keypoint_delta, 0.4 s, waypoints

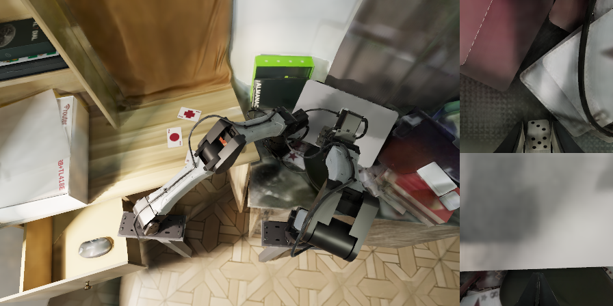R 362 743 445, 33 73 60, 88 -1 -47, 0. L 185 897 459, 4 100 3, 64 0 -76, 20. Camera 848, 1 89 46, 100 -1 0

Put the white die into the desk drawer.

R500501499499499501500499501 L499502500485501515511500484
